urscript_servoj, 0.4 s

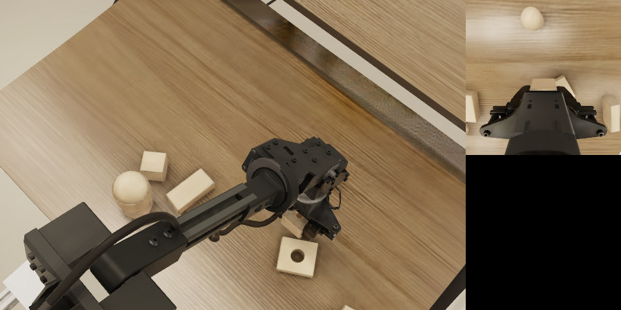R joints -5 14 15 1 61 -5, 320 -31 55, -2 0 -100, -1 -100 0, 31. Camera 85 -139 748, 32 29 -90, 67 -74 0
servoj([-0.0848, 0.2522, 0.2664, 0.0230, 1.0636, -0.0932])
rq_move(101)

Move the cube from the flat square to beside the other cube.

servoj([0.0633, 0.3309, 0.1138, 0.0226, 1.1339, -0.0876])
rq_move(135)
